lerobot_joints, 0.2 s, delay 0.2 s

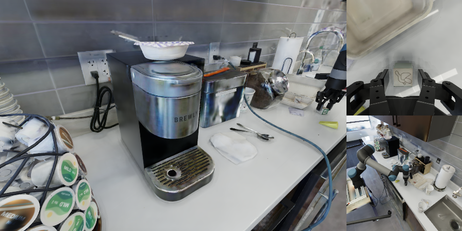R joints -230 -53 79 -117 -90 -23, 555 -459 33, 0 0 -100, -45 -89 0, 46. Camera 349 619 411, 72 -49 -48, -56 -83 0
{"j1.pos": -230.3, "j2.pos": -52.8, "j3.pos": 79.3, "j4.pos": -116.5, "j5.pos": -90.1, "j6.pos": -23.4, "grip.pos": 54}

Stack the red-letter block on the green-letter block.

{"j1.pos": -227.4, "j2.pos": -46.8, "j3.pos": 61.3, "j4.pos": -104.4, "j5.pos": -90.0, "j6.pos": -2.6, "grip.pos": 54}
